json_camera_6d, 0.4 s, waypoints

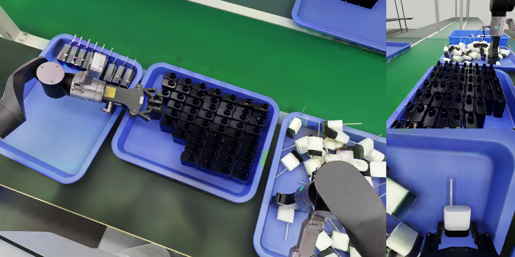R 239 194 722, -1 35 94, -97 -24 8, 47. L -98 -60 756, 94 22 26, -12 93 -35, 11. Camera 763, 0 -35 -94
{"right": {"position": [0.239, 0.194, 0.722], "rotation": [-0.258, 0.906, -0.335, -0.966, -0.244, 0.083], "gripper": 0.047}, "left": {"position": [-0.098, -0.060, 0.756], "rotation": [0.315, -0.295, -0.902, -0.124, 0.930, -0.347], "gripper": 0.011}}

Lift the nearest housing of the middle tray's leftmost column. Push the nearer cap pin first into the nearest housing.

{"right": {"position": [0.239, 0.196, 0.722], "rotation": [-0.256, 0.906, -0.338, -0.967, -0.243, 0.083], "gripper": 0.003}, "left": {"position": [-0.098, -0.060, 0.756], "rotation": [0.317, -0.294, -0.902, -0.124, 0.930, -0.347], "gripper": 0.000}}
